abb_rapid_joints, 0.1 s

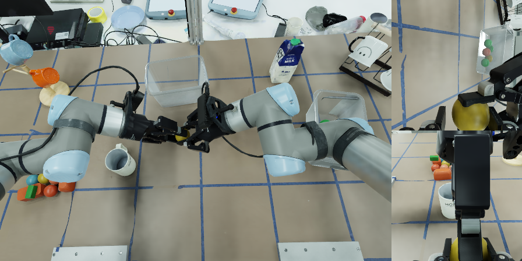R joints 99 -83 122 -142 -37 -75, 422 49 215, -1 82 -57, 100 1 0, 39. L joints -86 -89 -126 -62 35 8, 422 54 215, 0 -82 -57, 1 -57 82, 52. Camera 176 -21 795, 41 4 -91, -2 -100 -5
T_ROB_R: MoveAbsJ [99.3,-83.4,122.5,-142.1,-36.7,-75.5], vmax, fine, tool0;
T_ROB_R: g_MoveTo 39.2;
T_ROB_L: MoveAbsJ [-85.6,-88.8,-125.6,-62.1,34.9,8.0], vmax, fine, tool0;
T_ROB_L: g_MoveTo 51.8;

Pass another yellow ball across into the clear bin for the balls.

T_ROB_R: MoveAbsJ [95.3,-86.4,123.9,-135.6,-36.4,-81.5], vmax, fine, tool0;
T_ROB_R: g_MoveTo 0.0;
T_ROB_L: MoveAbsJ [-79.0,-83.8,-123.5,-75.6,37.8,15.8], vmax, fine, tool0;
